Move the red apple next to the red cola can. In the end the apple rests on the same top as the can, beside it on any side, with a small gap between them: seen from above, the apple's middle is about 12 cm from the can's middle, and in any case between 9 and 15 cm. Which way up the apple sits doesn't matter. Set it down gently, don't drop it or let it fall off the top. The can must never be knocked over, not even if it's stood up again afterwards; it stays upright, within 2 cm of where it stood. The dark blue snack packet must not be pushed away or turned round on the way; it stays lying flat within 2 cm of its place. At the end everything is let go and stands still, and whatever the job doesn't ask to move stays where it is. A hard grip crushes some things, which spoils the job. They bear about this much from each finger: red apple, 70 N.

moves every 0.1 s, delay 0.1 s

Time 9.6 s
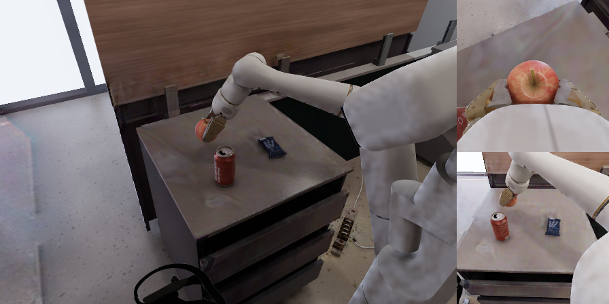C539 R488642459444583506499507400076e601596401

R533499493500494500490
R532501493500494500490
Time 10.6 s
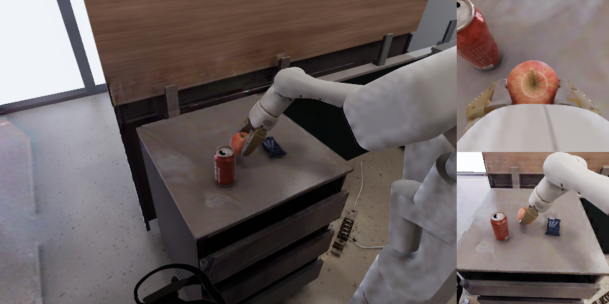C539 R517652452443582496518508402076e624593391

R504514498
R501509499
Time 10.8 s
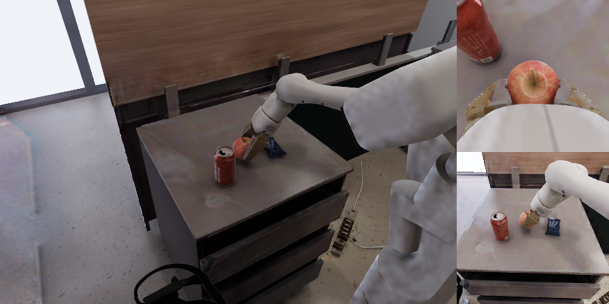C539 R518656452444582496518508402076e625593391

R500507500
R500505500500500499540
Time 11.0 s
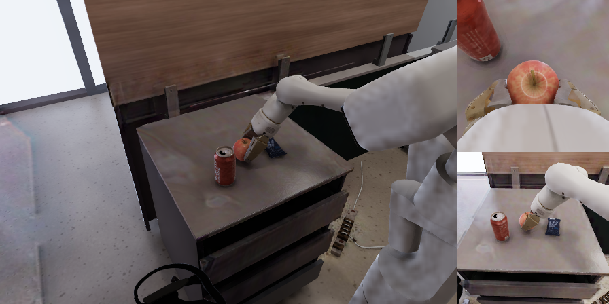C539 R519657452443582496518508402076e625593390

R500504500499500499540
R500503500499500500540
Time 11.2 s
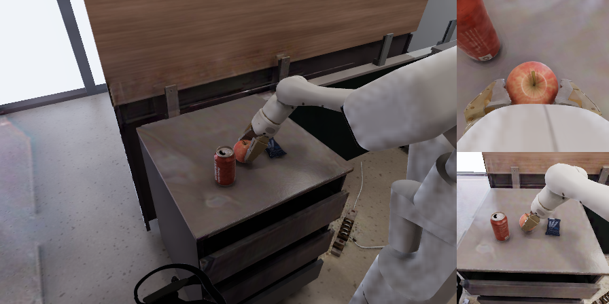C539 R519657452444582497518508402092e625593390

R499503500500500500520
R500503500500500499505
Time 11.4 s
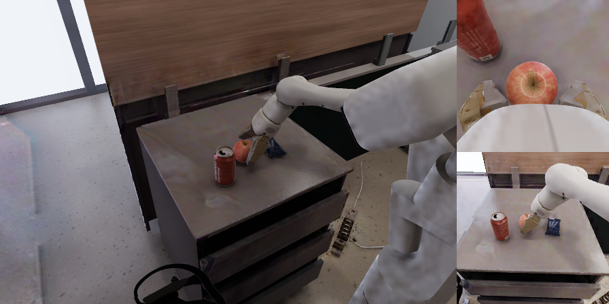C539 R519657452443582496518508402119e625593390

R500503500
R499502500
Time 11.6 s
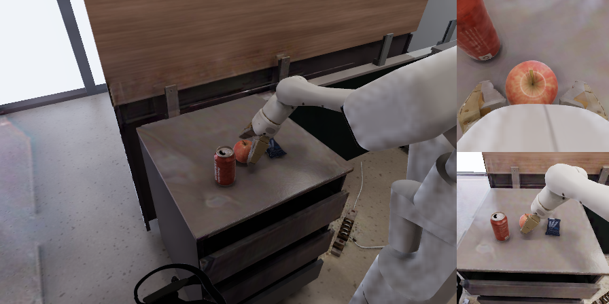C539 R519658452444583496518508402122e625593390

hold
R502492501
R505483501
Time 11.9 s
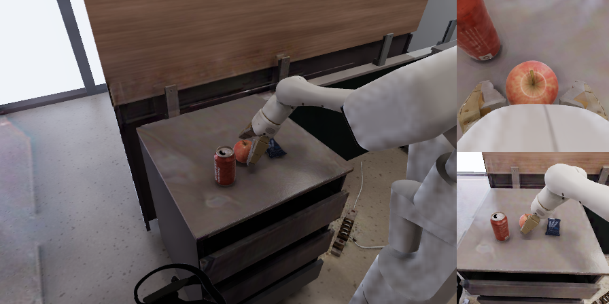C539 R519657451444583496518508402122e625593390

R510468501
R513456501
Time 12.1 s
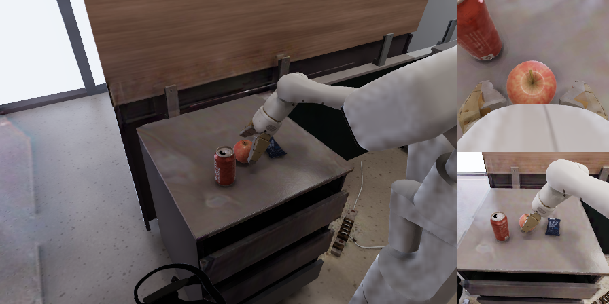C539 R520654452445583495518507402122e625593390

R513450501
R513451501
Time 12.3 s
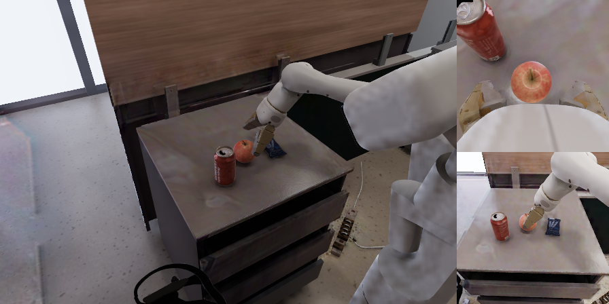C539 R523645452445583495518507402122e626592389

R510460500
R507470500
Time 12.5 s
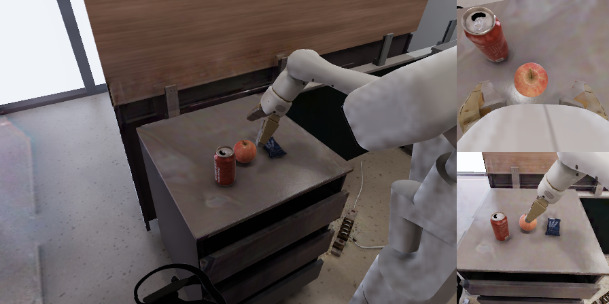C539 R526637452445583496518507402122e627591388

R504483499
R502492500
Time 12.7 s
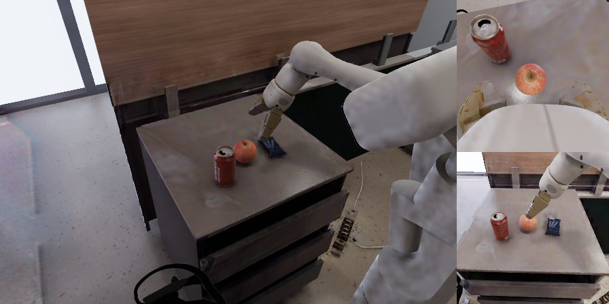C539 R527632452445583496518507402122e627591387

R501496499
R501496499
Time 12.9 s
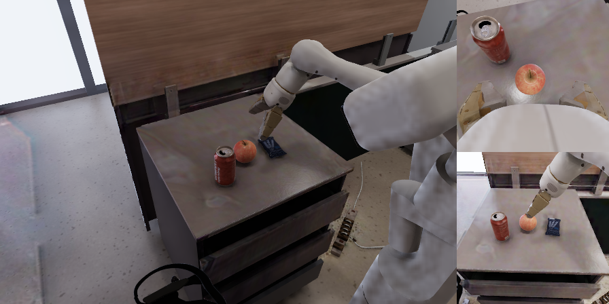C539 R527632452444583496518507402122e627591387

R501496499
R501496499
R501497499
hold
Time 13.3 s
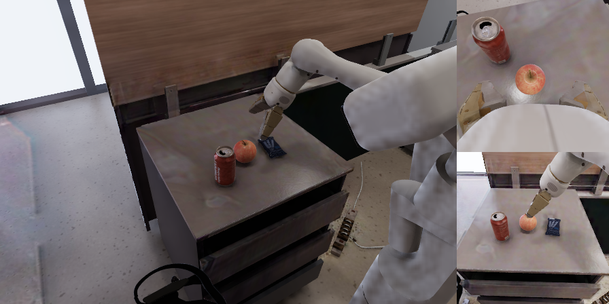C539 R527631452444583496518507402122e627591387

hold
hold
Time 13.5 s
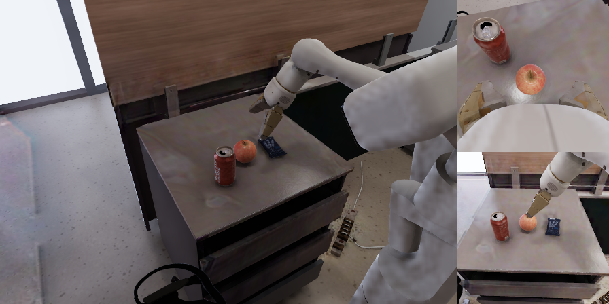C539 R527631452444583496518508402122e627591387

hold
hold
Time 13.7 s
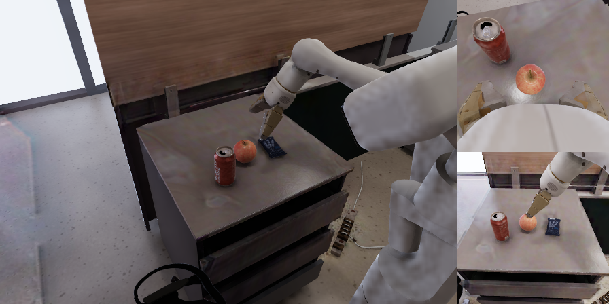C539 R527631452444583496518508402122e627591387

hold
hold
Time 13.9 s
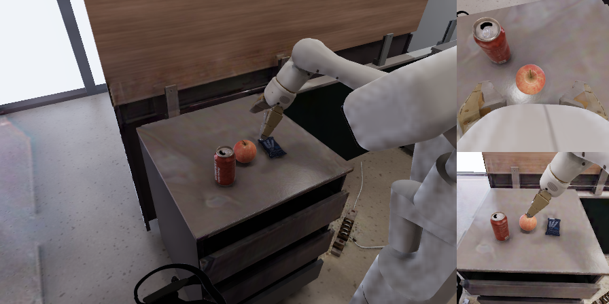C539 R527631452444583496518508402122e627591387

hold
hold
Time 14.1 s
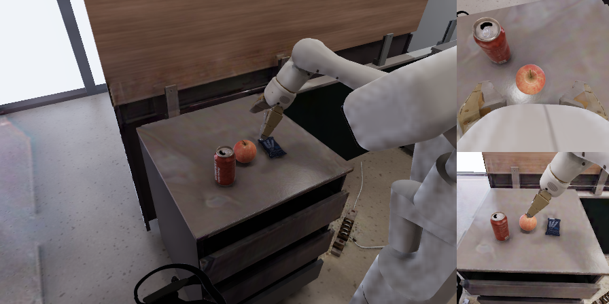C539 R527631452444583496518508402122e627591387

hold
hold
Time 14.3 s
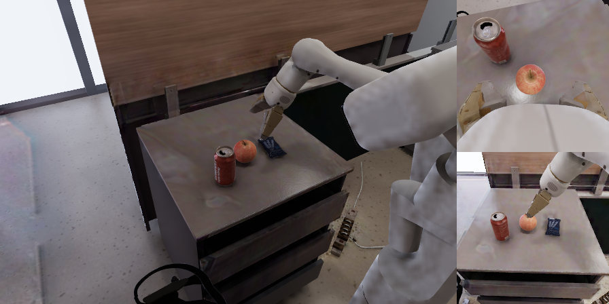C539 R527631452444583496518508402122e627591387

hold
hold
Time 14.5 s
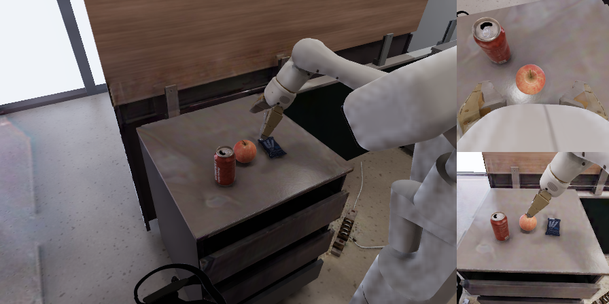C539 R527631452444583496518508402122e627591387

done
